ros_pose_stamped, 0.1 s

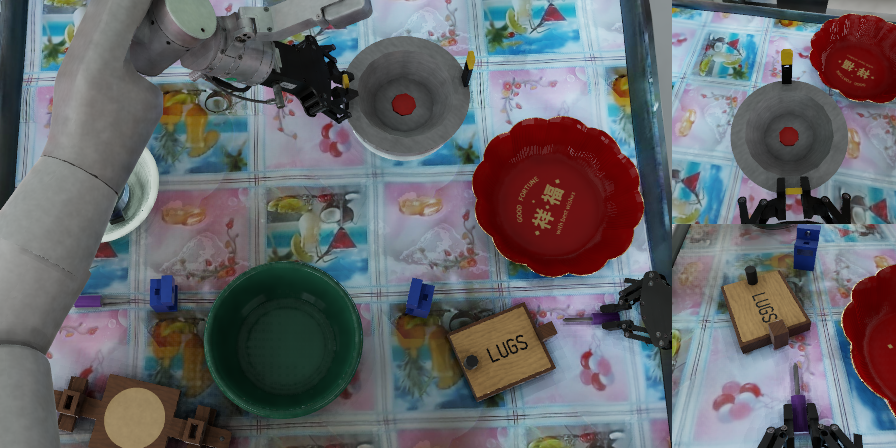R 341 -317 17, -1 79 -61, 100 1 0, 13. L 592 0 141, 12 -67 -74, -98 -18 1, 14. Camera 130 21 1089, 30 -1 -95, -3 -100 0
right_pose: {position: {x: 0.3410, y: -0.3168, z: 0.0171}, orientation: {x: -0.631, y: -0.639, z: -0.310, w: 0.312}}
right_gripper: {position: 0.0131}
left_pose: {position: {x: 0.5923, y: 0.0003, z: 0.1415}, orientation: {x: 0.715, y: -0.597, z: 0.278, w: 0.235}}
left_gripper: {position: 0.0141}

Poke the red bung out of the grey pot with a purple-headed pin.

right_pose: {position: {x: 0.3423, y: -0.3154, z: 0.0321}, orientation: {x: -0.630, y: -0.641, z: -0.308, w: 0.312}}
right_gripper: {position: 0.0000}
left_pose: {position: {x: 0.5937, y: 0.0002, z: 0.1443}, orientation: {x: 0.714, y: -0.597, z: 0.280, w: 0.233}}
left_gripper: {position: 0.0000}
